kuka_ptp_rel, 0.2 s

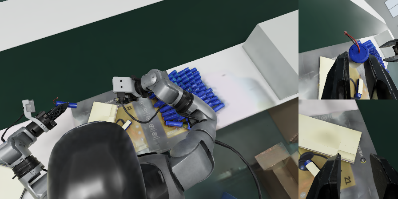R joints -39 -39 20 -22 13 53 55, 291 -36 143, 25 72 -64, 96 -25 9, 35. L joints -32 34 23 6 -27 76 -62, 327 145 148, 51 -83 -22, -46 -49 74, 18. Camera 8 -55 764, 35 -12 -93, -36 -93 -2

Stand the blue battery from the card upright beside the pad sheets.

R: PTP_REL {A1 -1.03, A2 -4.87, A3 1.08, A4 -0.73, A5 -0.09, A6 1.38, A7 2.70}
R: GRIP(35.8)
L: PTP_REL {A1 1.33, A2 4.39, A3 -1.15, A4 1.05, A5 1.31, A6 -3.52, A7 -0.72}
L: GRIP(0.0)
